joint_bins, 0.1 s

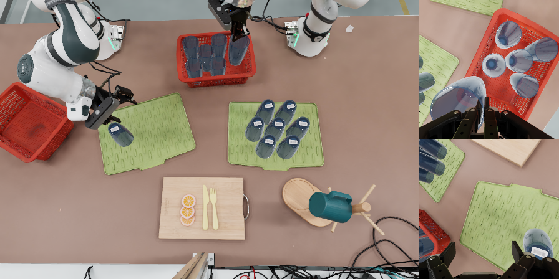R joints 21 1 -2 -127 32 126 -36, 473 -261 227, -11 41 -90, 57 -72 -40, 89. L joints -39 -23 -23 -141 -13 122 6, 185 133 278, -3 -6 -100, -87 -49 6, 8. Camera 891 64 1040, -35 -3 -93, 0 100 -3

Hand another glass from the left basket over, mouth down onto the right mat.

127 129 128 128 140 126 123 254 128 128 135 125 117 133 134 0
